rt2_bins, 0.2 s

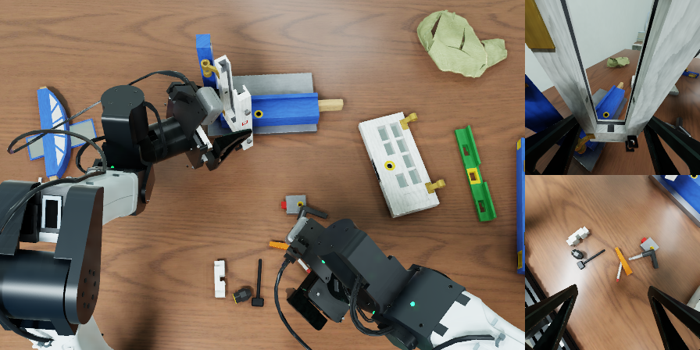R 180 -38 99, 33 41 -85, 78 -62 0, 91. L 417 85 128, 48 -84 -26, -87 -50 -1, 74. Camera 34 36 901, 34 0 -94, 0 -100 0

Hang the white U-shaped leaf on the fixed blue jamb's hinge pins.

0 128 128 128 128 128 128 0 128 127 129 128 128 128 165
